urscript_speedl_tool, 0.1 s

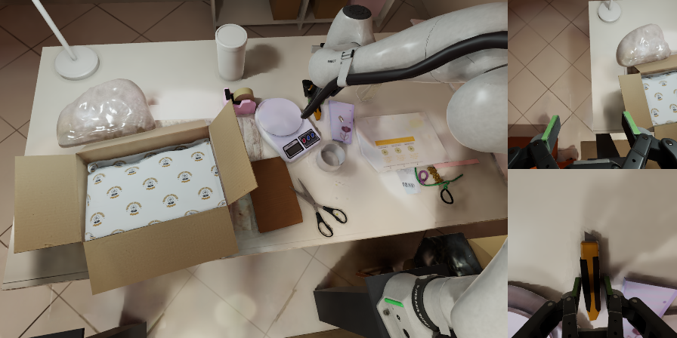R 280 793 602, -1 100 -1, 100 1 7, 39. L -587 397 152, -8 87 48, 99 0 17, 91. Camera 809, 7 92 39, 100 -8 0

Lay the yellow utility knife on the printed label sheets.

speedl(in_tool([-0.010, 0.004, -0.006, -0.01, -0.03, 0.03]), a=5) # right
rq_move(156) # right
speedl(in_tool([0.000, 0.000, 0.000, 0.00, 0.00, 0.00]), a=5) # left
rq_move(0) # left
